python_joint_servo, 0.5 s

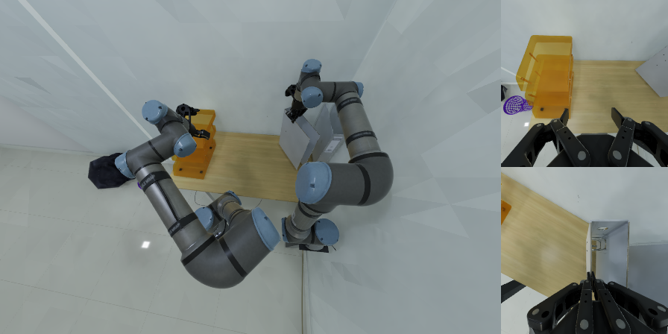R joints 91 -80 77 -92 -89 -27, 587 -152 360, 11 2 -99, 47 -88 3, 4. L joints -45 -54 -111 -87 69 43, 374 356 409, 46 -4 -89, -3 -100 3, 88. Camera -118 13 963, 51 9 -86, 10 -99 -4
right.servo_j([1.588, -1.404, 1.340, -1.611, -1.546, -0.479])
right.gripper.move(0.004)
left.servo_j([-0.785, -0.937, -1.946, -1.510, 1.211, 0.742])
left.gripper.move(0.088)

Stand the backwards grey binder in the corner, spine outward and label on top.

right.servo_j([1.589, -1.390, 1.362, -1.624, -1.531, -0.480])
right.gripper.move(0.000)
